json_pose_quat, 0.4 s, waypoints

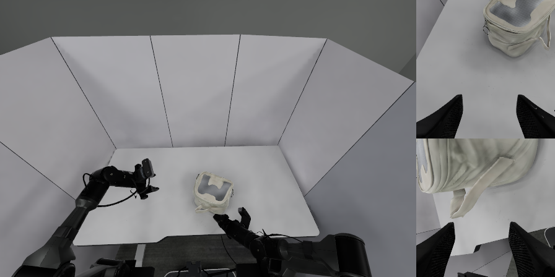R 164 -106 113, 59 56 -58, -33 -49 -81, 58. L 283 178 260, 35 -47 -81, -91 -35 -19, 59. Camera -89 -34 904, 70 -3 -71, -3 -100 1
{"right": {"position": [0.164, -0.106, 0.113], "rotation": [0.408, -0.839, 0.296, -0.207], "gripper": 0.058}, "left": {"position": [0.283, 0.178, 0.260], "rotation": [0.091, 0.767, -0.561, 0.298], "gripper": 0.059}}

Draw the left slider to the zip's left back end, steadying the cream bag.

{"right": {"position": [0.172, -0.074, 0.108], "rotation": [0.426, -0.779, 0.404, -0.220], "gripper": 0.051}, "left": {"position": [0.329, 0.134, 0.222], "rotation": [0.150, 0.687, -0.654, 0.278], "gripper": 0.050}}
